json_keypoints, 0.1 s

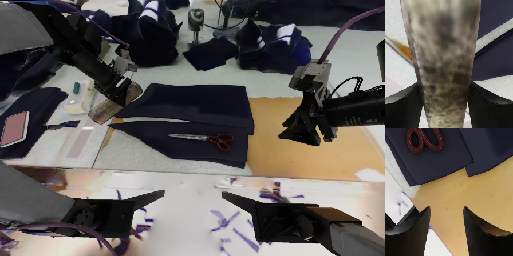R 240 -253 178, 31 47 -83, 82 -58 -2, 43. L 404 312 103, 18 -13 -98, -62 -79 0, 51. Camera 104 1 451, 44 1 -90, 2 -100 -1
{"right": {"points": [202.2, -309.3, 277.3, 213.9, -235.2, 178.5, 265.4, -271.4, 177.5]}, "left": {"points": [383.3, 328.1, 219.6, 382.7, 284.5, 102.4, 426.1, 340.1, 102.7]}}

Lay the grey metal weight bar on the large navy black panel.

{"right": {"points": [202.3, -309.3, 277.1, 213.7, -234.9, 178.3, 265.8, -271.6, 177.3]}, "left": {"points": [387.9, 302.1, 268.1, 411.9, 273.2, 153.3, 433.2, 291.0, 156.7]}}
